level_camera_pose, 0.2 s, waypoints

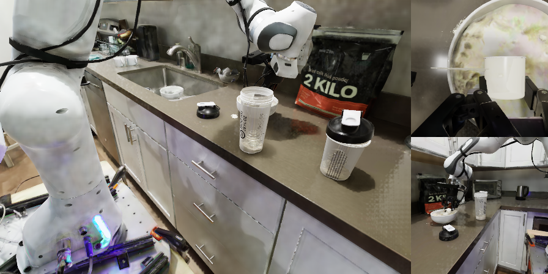R 210 320 800, -19 93 31, 67 -11 74, 45. Camera 387, 0 51 86, 100 1 0
R552580450481593531567489574045

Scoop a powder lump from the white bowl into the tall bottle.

R551574449489593536574484565004
